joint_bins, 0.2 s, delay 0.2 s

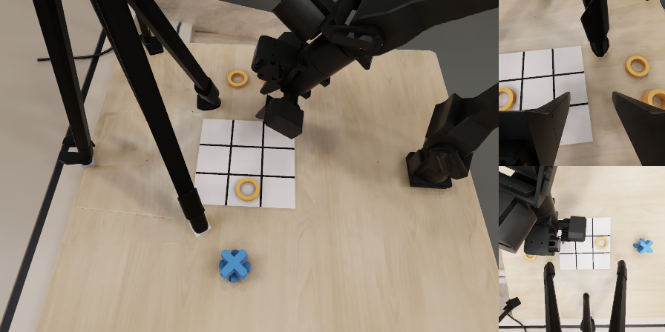R joints -23 76 34 -15 -10 -15, 297 -93 59, 57 -5 -82, -8 -100 0, 52. Camera 295 285 544, 3 -46 -89, -100 -7 0

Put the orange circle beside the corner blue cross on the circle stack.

174 138 129 135 153 166 159
